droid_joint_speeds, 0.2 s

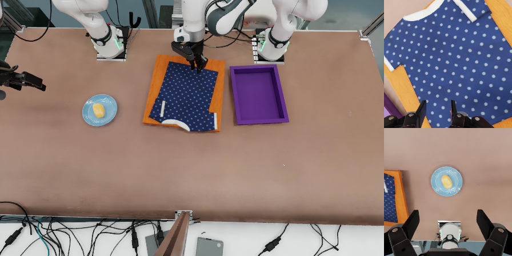R joints 3 1 -7 -93 2 87 -1, 532 -546 444, -13 5 -99, -4 -100 -4, 89. L joints -31 7 -33 -124 23 130 -37, 287 38 223, 25 4 -97, -67 -72 -20, 40. Camera 878 33 1050, -32 -1 -95, -2 100 -1

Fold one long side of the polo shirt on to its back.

[0.00, 0.00, 0.00, 0.00, 0.00, 0.00, 0.00, 0.00, 0.17, -0.05, 0.14, 0.05, -0.44, -0.11, 0.26, 0.55]
